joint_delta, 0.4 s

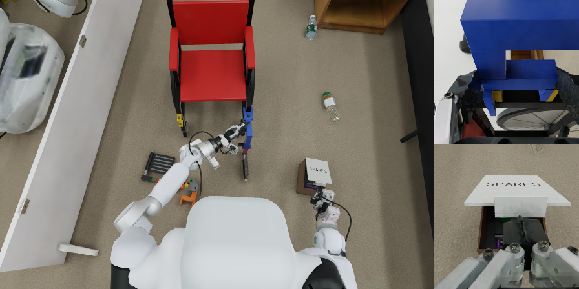R joints -103 64 41 108 31 -8 5, 344 -408 196, 83 -11 -54, -14 -99 0, 0. L joints 37 -73 13 -63 75 -24 -24, 575 -88 276, 57 -82 1, 1 0 -100, 68. Camera 45 21 1440, 35 2 -94, 6 -100 0

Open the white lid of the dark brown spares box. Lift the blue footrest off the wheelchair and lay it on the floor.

R585463520540542382526500 L492509524500479515495459
